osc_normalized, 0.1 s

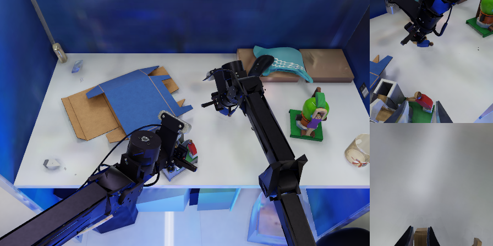R 628 -151 58, 51 19 -84, 33 -94 -1, 11. L 387 -14 212, 70 -57 -44, -63 -78 1, 24. Camera -6 3 854, 57 -3 -82, -6 -100 0

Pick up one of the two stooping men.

[-0.023, 0.004, 0.007, 0.014, 0.012, -0.002, 1.00, 0.006, -0.024, -0.024, 0.084, -0.051, -0.019, 0.45]
